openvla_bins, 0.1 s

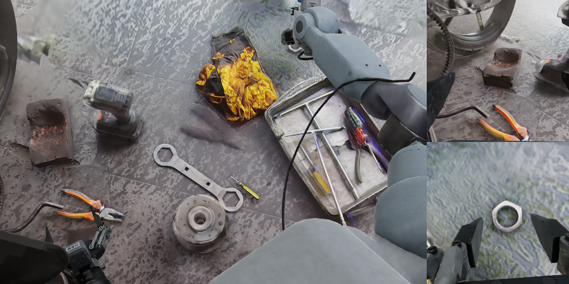R 232 -282 1530, 0 -8 100, 100 0 0, 53. L -318 163 1209, -43 -76 49, 90 -42 13, 101. Camera 1443, 0 -27 -96

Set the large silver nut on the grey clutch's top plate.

128 128 131 128 128 128 131 128 128 128 128 128 128 255
